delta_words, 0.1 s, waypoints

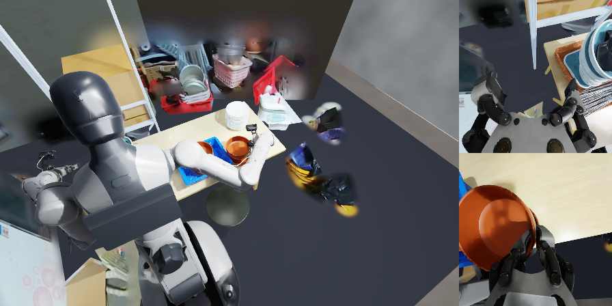R 142 1128 907, -25 81 53, 96 14 24, 9. L -909 1016 663, -18 58 80, 97 -1 22, 121. Camera 1254, 0 80 60, 100 0 0

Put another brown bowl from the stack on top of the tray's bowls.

R left 13 up 40 away 1 tipaway 0 close 9
